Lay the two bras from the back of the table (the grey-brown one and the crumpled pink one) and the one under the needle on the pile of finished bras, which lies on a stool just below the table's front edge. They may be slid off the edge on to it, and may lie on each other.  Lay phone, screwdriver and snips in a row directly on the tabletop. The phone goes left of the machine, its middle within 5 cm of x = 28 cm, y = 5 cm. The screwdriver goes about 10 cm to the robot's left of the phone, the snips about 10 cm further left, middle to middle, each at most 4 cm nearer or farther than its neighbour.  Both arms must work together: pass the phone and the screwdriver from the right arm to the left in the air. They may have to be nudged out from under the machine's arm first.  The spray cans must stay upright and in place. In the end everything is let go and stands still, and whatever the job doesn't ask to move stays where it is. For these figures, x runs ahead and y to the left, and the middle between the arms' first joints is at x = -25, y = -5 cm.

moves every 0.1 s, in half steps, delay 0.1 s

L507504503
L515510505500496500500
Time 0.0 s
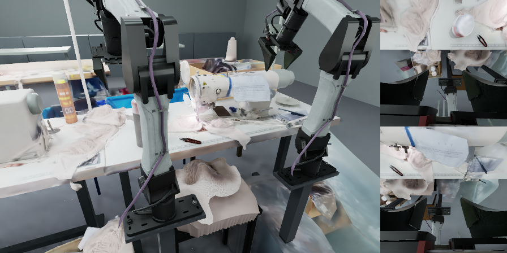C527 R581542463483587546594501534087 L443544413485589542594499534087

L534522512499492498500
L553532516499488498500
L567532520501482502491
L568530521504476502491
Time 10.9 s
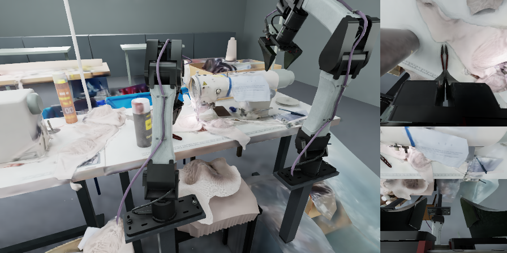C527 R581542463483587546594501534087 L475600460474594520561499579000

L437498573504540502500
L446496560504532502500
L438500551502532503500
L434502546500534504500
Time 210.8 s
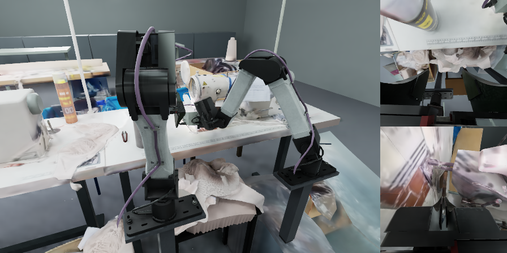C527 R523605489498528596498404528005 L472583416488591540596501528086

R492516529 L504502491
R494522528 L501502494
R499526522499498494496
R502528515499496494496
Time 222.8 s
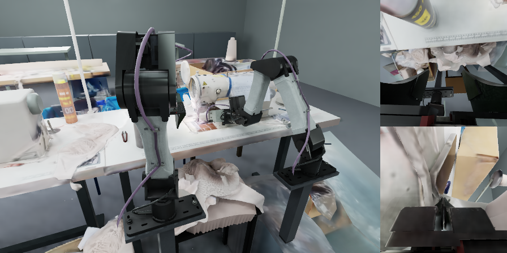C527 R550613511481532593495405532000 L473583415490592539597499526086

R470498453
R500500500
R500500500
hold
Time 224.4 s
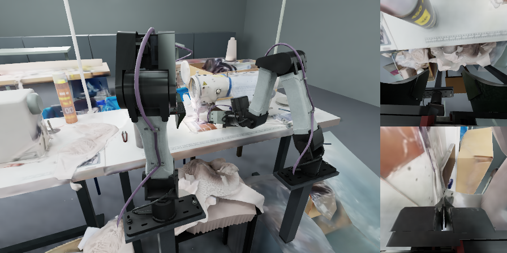C527 R548610495476534591506407537000 L473583415490592539597499526086

R520482423480520550500
R520494445485518536500
R520498457485518536500
R518500461485518540500
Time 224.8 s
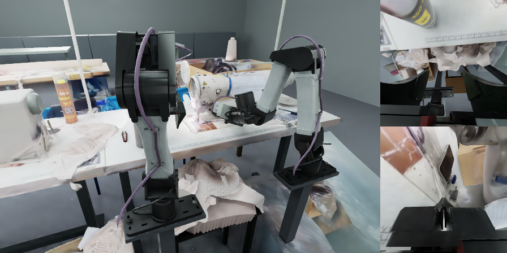C527 R549606486473536589528414543000 L473583415490592539597499526086

R518500461486520546500
R512496466488520552500
R506496472489518554500
R506494475489516559500
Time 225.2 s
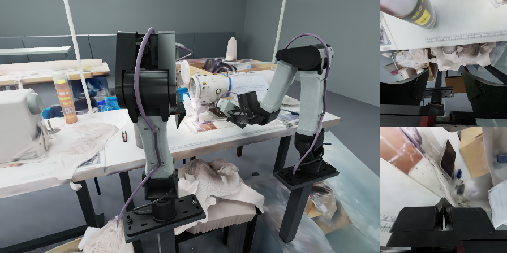C527 R551608482473537589549426546000 L473583415490592539597499526086

R504488476491516560500
R499482479494514563500
R498476485496516566500
R496474486498516565500
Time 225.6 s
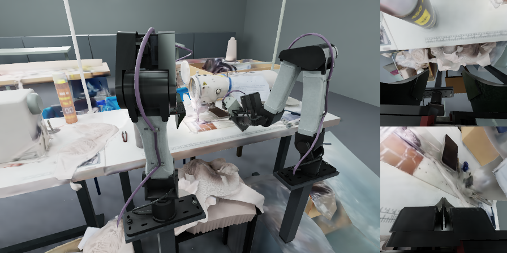C527 R552610478472538588569444546000 L473583415490592539597499526086

R496470486499516567500
R494466487500516568500
R495466489500516568500
R494464490500514568500
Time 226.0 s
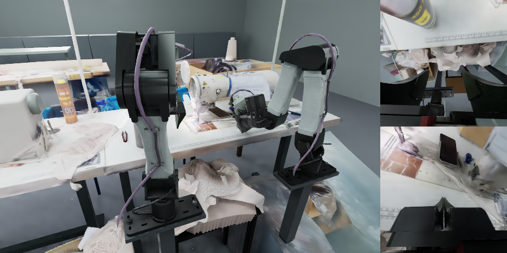C527 R552612475470536588585467542000 L473583415490592539597499526086

R495464492502512563500
R495466492502512556500
R492468495506508539500
R493472497507504526500
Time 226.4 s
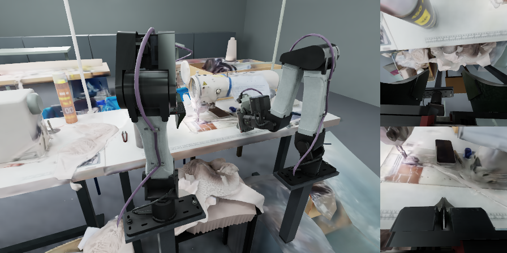C527 R552611474469532589593489536000 L473583415490592539597499526086

R496476498508502516500
R500482496507500512500
R501486494505500508500
R501488494506500506500
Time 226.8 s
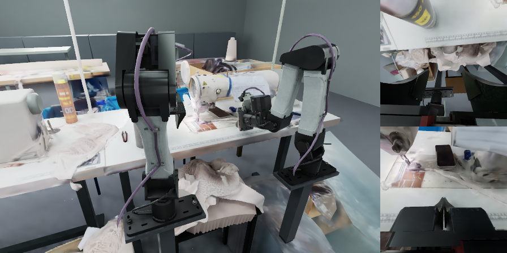C527 R551609474468529590594498534000 L473583415490592539597499526086

R501488497505500504500
R500488500505498504500
R500492500
R500494500
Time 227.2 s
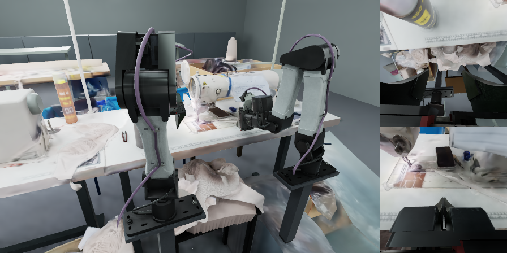C527 R552608473468527591594499534000 L473583415490592539597499526086

R501496502
hold
hold
hold
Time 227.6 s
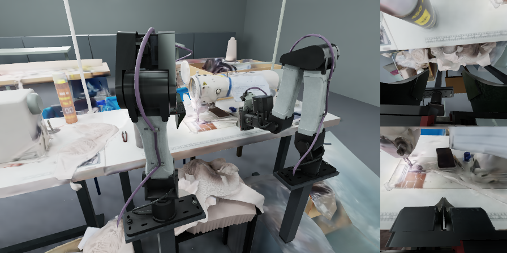C527 R551607473467526591594500534000 L473583415490592539597499526086

hold
R496500505502498496514
R490500511503494493506
R477500524509486485506
R465500538514478477500
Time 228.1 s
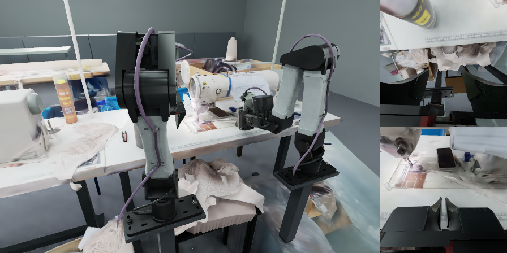C527 R551607473466526590593499535006 L473583415490592539597499526086

R453500553520470471507
R446498557523466469506
R445498558525464468509
R445498556525462465506
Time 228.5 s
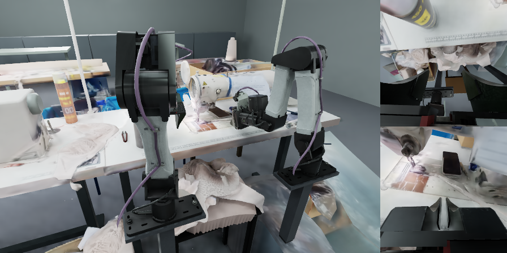C527 R546608479459524588589488544011 L473583415490592539597499526086

R451500557528460466505
R457504553526462467500
R468510536521470473500
R474508530519474478500
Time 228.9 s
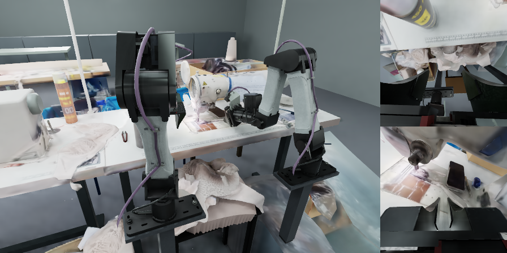C527 R540608488448521583577471556017 L473583415490592539597499526086

R476508529519476481500
R478506533518478484500
R480504529517480485500
R482502521514484489500
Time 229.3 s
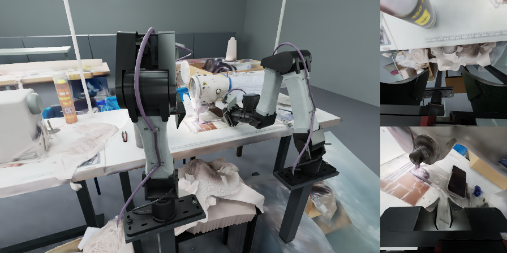C527 R537610493440520578567459562017 L473583415490592539597499526086

R484504520514484489500
R485508521512486490500
R485508526511486488500
R486506523512488490500
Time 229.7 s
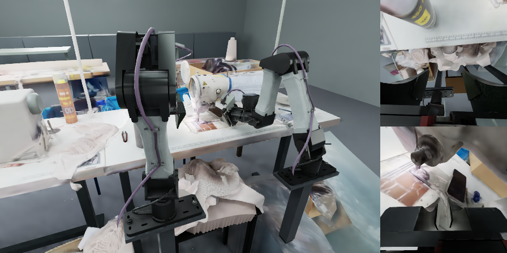C527 R536610495436519575561454564017 L473583415490592539597499526086

R487506517509490492500
R491512508505492492500
R493510507503496493500
R493508507504496495500
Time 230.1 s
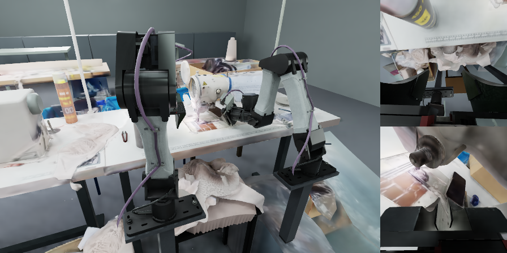C527 R535609497434518573558450565017 L473583415490592539597499526086

R494510509
R494508506
R498504504
hold
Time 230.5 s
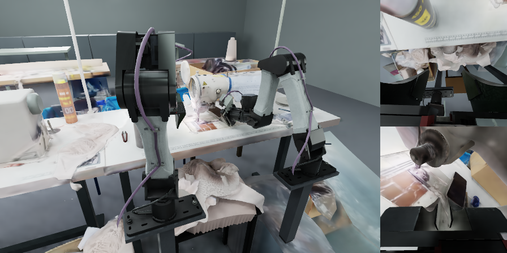C527 R535611497433518572556449565017 L473583415490592539597499526086

hold
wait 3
R499502506
R496502509
R492504517
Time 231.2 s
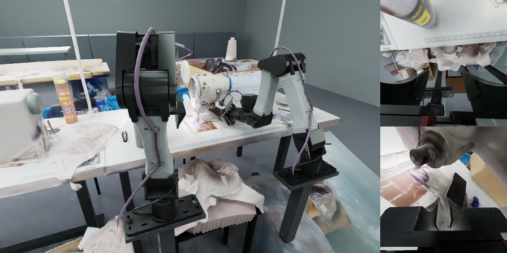C527 R534610498433518572556448565017 L473583415490592539597499526086

R489506521
R493508516
R496514512
R496520509493500497500
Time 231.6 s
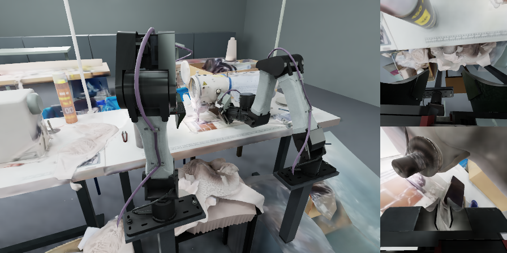C527 R533609502433515573557447563017 L473583415490592539597499526086

R496520509492500498500
R497524507491500496500
R499530503490500495500
R501532502488502496500
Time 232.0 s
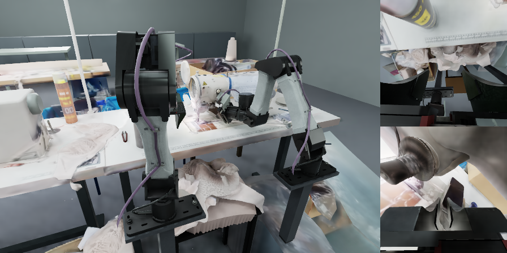C527 R532609504432514572556447563017 L473583415490592539597499526086

R503532501488502496500
R503530501487504494500
R506530501487504494500
R506526501488504496500
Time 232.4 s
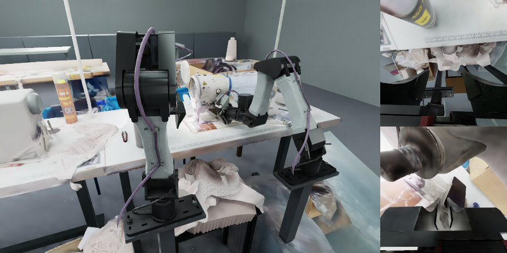C527 R531611504432516571555447564017 L473583415490592539597499526086

R504522500491504496500
R506520499491504496500
R506522499491504496500
R506522499491504496500
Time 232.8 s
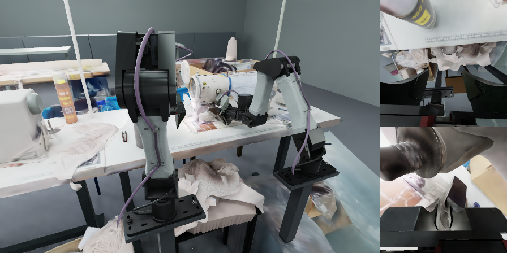C527 R531612504432516571555447565018 L473583415490592539597499526086

R506520499491504496500
R506520499491504496500
R503520498491504496500
R503520498491504496500
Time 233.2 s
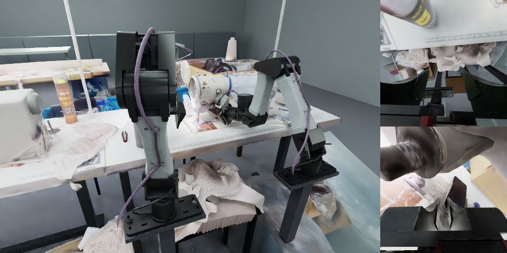C527 R531612504432516571555447565018 L473583415490592539597499526086

R503520498491504496500
R505520497491504496500
R503520498491504496500
R505520497492504498500
R507518496492504498500
R507518493492504498500
R508518490491504501500
R509516487491504501500
R510522486490504499500
R511528484487504499500
R513534483485504498500
R513540480482504495500
R515542479481504496500
R514546477480504494500
R514546477480504494500
R514546477480504494500
R516544476481504496500
R515544474481504496500
R517544471480504494500
R516544466480504494500
R517544463480504494500
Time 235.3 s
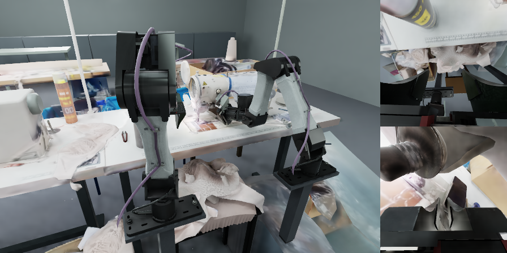C527 R531612504432517571555447565018 L473583415490592539597499526086

R517542463482502495500
R516542466482502495500
R514542465482502495500
R512542466482502495500
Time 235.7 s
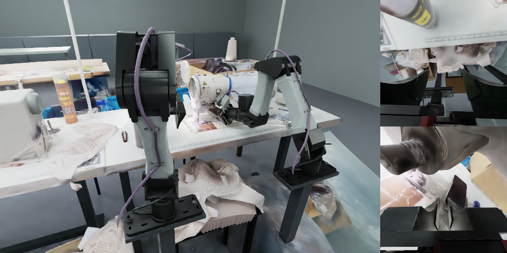C527 R532612503432517572555447565019 L473583415490592539597499526086

R511542469481502493500
R514542473481502493500
R514542473481502493500
R514544473481502493500
R512544474481502493500
R512542474481502493500
R512544474481502493500
R512544471481502493500
R512546471481502493500
R514548470480502491500
R515550467480502491500
R516552466478502490500
R516554462478502490500
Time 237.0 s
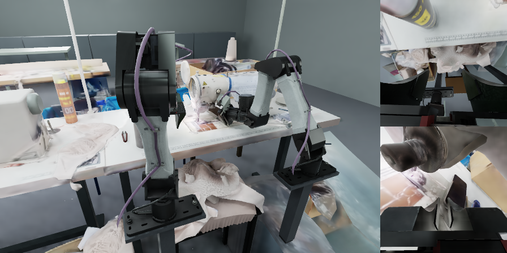C527 R532612502432517572556448564019 L473583415490592539597499526086

R518554461478502490500
R518554458478502490500
R517556456478502490500
R516556457479500489500
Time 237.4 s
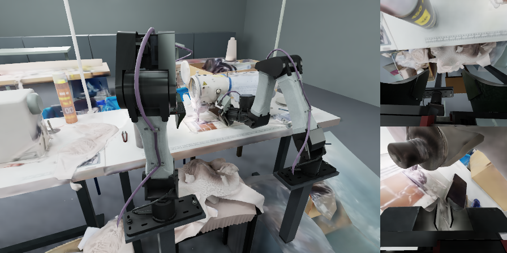C527 R533612501433517572556448564019 L473583415490592539597499526086

R514556458479500489500
R513556461479500489500
R512556462479500489500
R512556462479500489500
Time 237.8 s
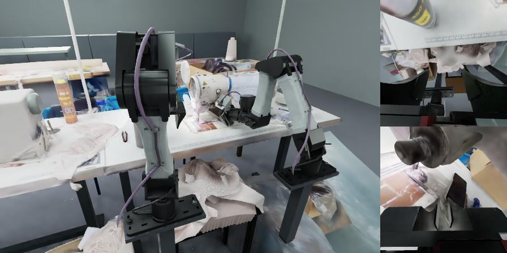C527 R534612500433517572556448564019 L473583415490592539597499526086

R512556462479500489500
R512556462478500490500
R510556463478500490500
R510556463478500490500
R510556463478500490500
R510548468480500491500 L497492502
R510542470483500492500 L490484504
R507530474487500494500 L475460509503498501491
R506520480490500495500 L462440514504498502491
R504512483491500496500 L457428515501500502483
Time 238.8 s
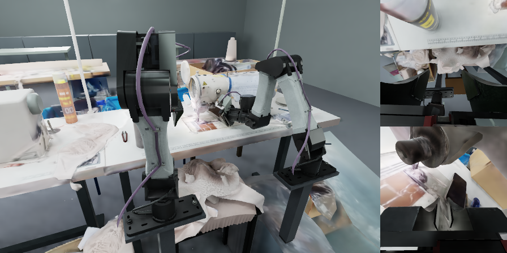C527 R534612500433517573556448564019 L470580416488590542596499528081

R503506486493500497500 L459432509497502499488
R503502489496500498500 L462438503492504498492
R502496485496500500500 L458444505492504498486
R501490483495502503500 L457448510493506497486
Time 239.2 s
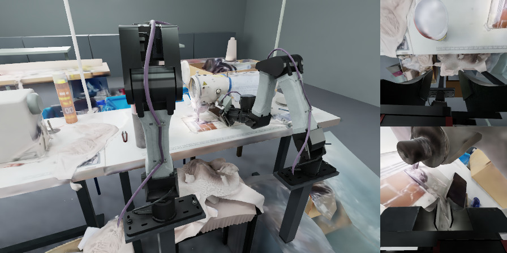C527 R534612500433517572556448564019 L462568420485588546595499532067

R502486480495504503500 L456452516494506499492
R502482466488510507500 L453464527496506498500
R500470455487514513500 L452474537499506498500
R500466443482518516500 L450482545499506498500
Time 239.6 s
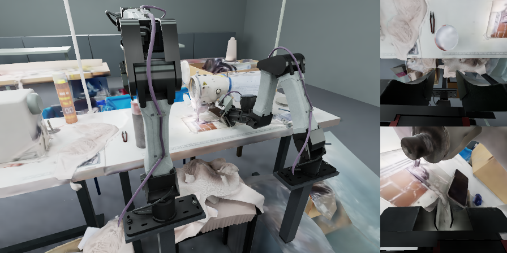C527 R535613498435521573558451565019 L453558425484587547594500533053

R494458442484520520500 L450492552502506499493
R489452445485522521500 L451498561504506500493
R486446447489522524500 L450504564507506500500
R490446469497518521500 L466500552507506500500
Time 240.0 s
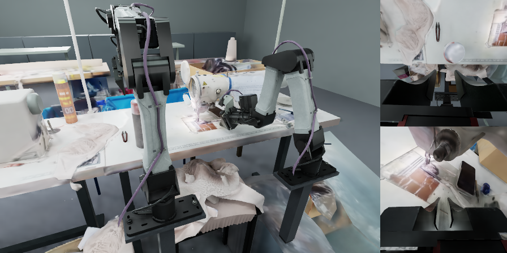C527 R534613485441530575566465566019 L443556434483586548594500534047

R480444465497518521507 L463496561511504503500
R471442457494520525507 L456494570514504503500
R456436438491520527505 L443494583517502504500
R467440459496518524500 L454500566511502503500
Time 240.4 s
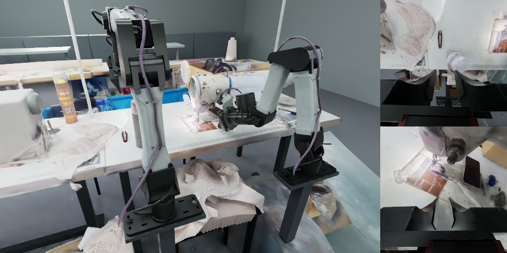C527 R531610477445534576573474564025 L436557441482585550594500534047

R473446460496520524506 L456500565511504503494
R470452455493522523506 L456496570514504503494
R458446444490524525500 L446494579517504504500
R462444458496518524500 L456500565514504503500
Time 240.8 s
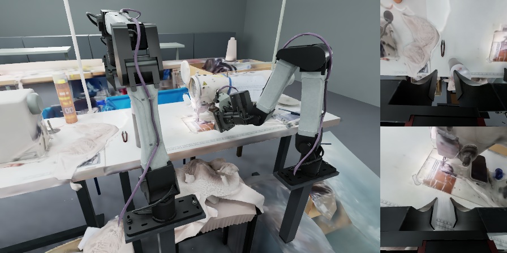C527 R525608467449537577578483560030 L429557450480582553594500535042

R457442468498520523500 L458510564511504503500
R444442471499520524500 L459516566508504502500
R427434463500518526500 L449520577508502502500
R438436473502514525500 L458520562507502500500
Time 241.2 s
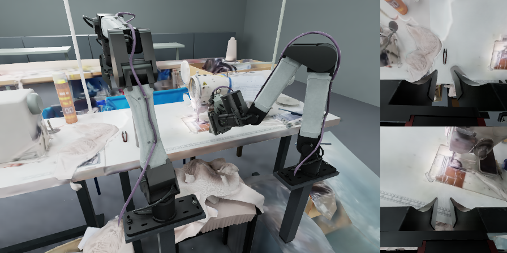C527 R519607458452541578582490556030 L422558458479580556593500536041

R437442483502514522500 L470542542499504498500
R431450484503514520500 L481558531492504495500
R413450479504512518500 L482570532490504495500
R428462479505508516500 L486562527490504495500
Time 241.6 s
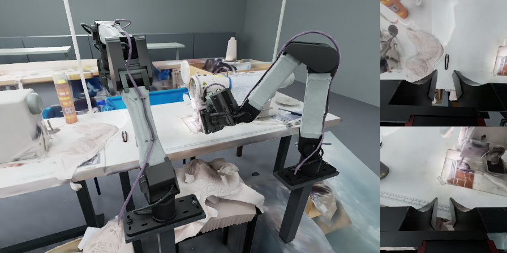C527 R509603453453541579585495553030 L418564464479581555593499536041

R434468485503508512500 L493574516487504494500
R433470488505508511500 L498580508484504493500
R414466483506506513500 L500594504479502492500
R433466483506504513500 L502588503480502491500
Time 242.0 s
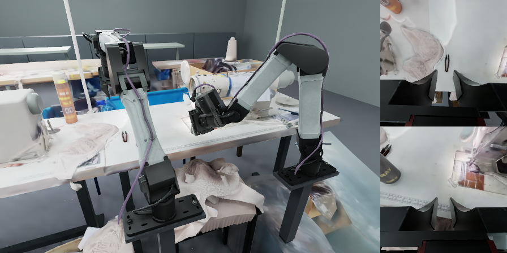C527 R499603449455541579586495552030 L416572466481584551593499536041

R451466490506504513500 L502602499476502492500
R466466498505506511500 L503602493474502493500
R461468498506504513500 L506610491471502492500
R463468497506502513500 L506594491476502492500
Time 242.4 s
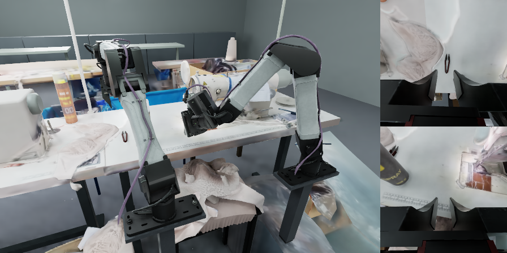C527 R493603447455541579586495551030 L416583467485588544593498536041

R470468497506502513500 L512592485474502493500
R477468500506502513500 L517580482477502493500
R476464503506502513500 L522578479477502493500
R475466502506502513500 L525580480477502493500
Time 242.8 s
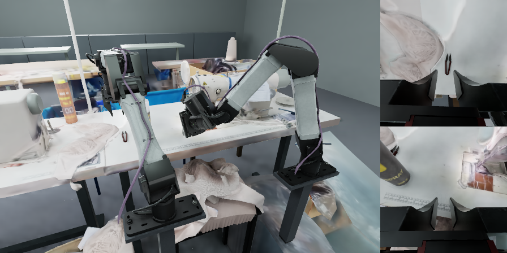C527 R492603446456542579586495551030 L416592466487592538593498536041

R475464502507502515500 L523578483477504493500
R479470501506502513500 L519566488481502496500
R487480501504500510500 L517560489483502496500
R488482503504500510500 L516554488483502496500
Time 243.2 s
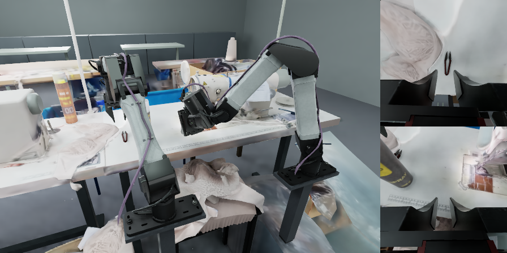C527 R491601446455540580586496550030 L417598464489594532593498536041

R488484503503500508500 L519554488485502495500
R492488503501500506500 L519554488485502495500
R496492500 L520556487483502496500
L517552489485502495500
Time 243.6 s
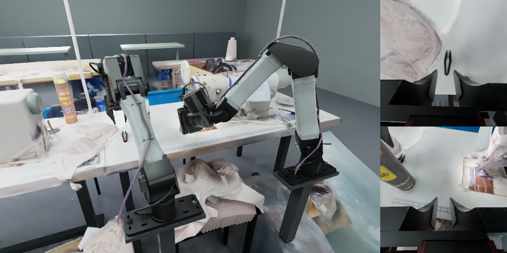C527 R489599446454537581587498550030 L418601463490595530593498536041

L516548492486502497500
L514544492488502496500
L514540492489502497500
L514538492489502497500
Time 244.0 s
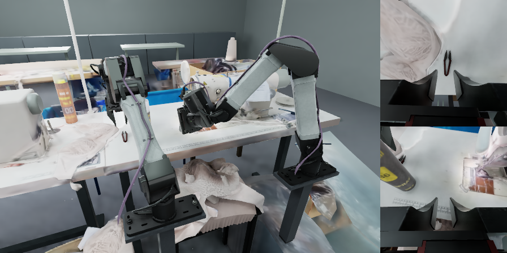C527 R489599447454537581587499550030 L418602463491595529593498536041

L514538492489502497500
L511532495492502498500
L508522495494502499500
L503510498
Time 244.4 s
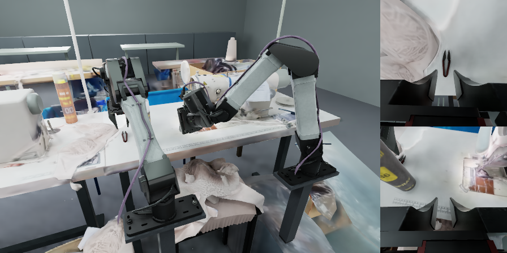C527 R489599447454537581587499550030 L420606462492597525594498535041

hold
L497496502
L498496501
hold
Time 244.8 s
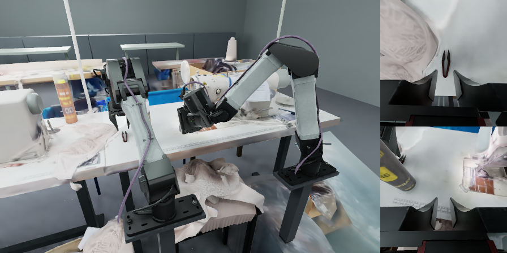C527 R489599447454537581587499550030 L420607462492597524594499535041

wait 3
L500496500
L498496501
L499504503497500499500
L499512503
L499524506494502499500
L500532507493504497500
